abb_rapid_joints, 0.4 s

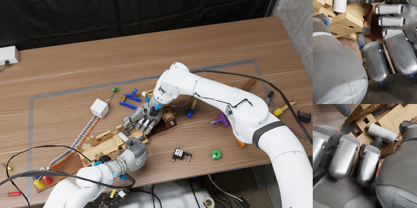R joints 21 -10 -96 -51 78 -57 25, 492 114 78, -60 75 -28, -8 29 95, 35, tips -64 -140 233, -60 -184 233, -30 -145 134, -9 -147 131, 10 -154 122. L joints 57 64 29 -131 119 -29 3, 434 105 71, 82 13 -56, 19 -98 5, 53, tips -67 137 225, -66 201 227, -30 153 127, -9 155 123, 10 161 115. Camera 47 80 1131, 46 -9 -88, -19 -98 0
T_ROB_R: MoveAbsJ [21.4,-10.4,-96.5,-51.0,78.2,-57.0,24.5], vmax, fine, tool0;
T_ROB_R: g_MoveTo 34.7;
T_ROB_R: Set_thumb [-64.0,-140.4,233.0];
T_ROB_R: Set_index [-60.2,-184.4,233.4];
T_ROB_R: Set_middle [-29.9,-144.6,134.2];
T_ROB_R: Set_ring [-9.0,-146.8,130.5];
T_ROB_R: Set_little [10.0,-153.5,122.4];
T_ROB_L: MoveAbsJ [57.0,63.5,29.4,-131.0,118.6,-29.1,3.1], vmax, fine, tool0;
T_ROB_L: g_MoveTo 53.2;
T_ROB_L: Set_thumb [-66.6,137.0,225.5];
T_ROB_L: Set_index [-65.8,201.4,226.5];
T_ROB_L: Set_middle [-29.8,152.9,127.1];
T_ROB_L: Set_ring [-9.0,154.8,123.4];
T_ROB_L: Set_little [10.4,160.5,115.1];

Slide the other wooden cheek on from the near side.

T_ROB_R: g_MoveTo 37.7;
T_ROB_R: Set_thumb [-63.8,-140.7,232.9];
T_ROB_R: Set_index [-60.0,-184.1,233.3];
T_ROB_L: MoveAbsJ [56.4,63.9,29.1,-130.5,118.2,-29.3,3.9], vmax, fine, tool0;
T_ROB_L: g_MoveTo 0.0;
T_ROB_L: Set_thumb [-63.2,144.7,224.5];
T_ROB_L: Set_index [-63.0,194.3,226.0];
T_ROB_L: Set_ring [-9.0,154.7,123.5];
